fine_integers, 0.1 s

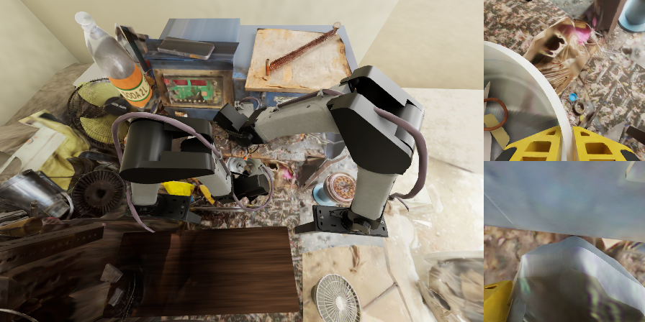R 305 34 62, 68 4 -73, 9 -100 3, 71. L 138 -20 -62, 48 -37 -79, -74 -66 -14, 6. Camera -81 -2 586, 43 7 -90, 8 -100 -4
30453,3389,6246,-29126,-1527,-11416,7090,13831,-2042,-6223,25728,-12260,9530,560

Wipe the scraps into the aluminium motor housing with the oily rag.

29942,2365,3935,-29662,-1952,-11034,5836,13714,-2727,-6721,25786,-12409,9242,0
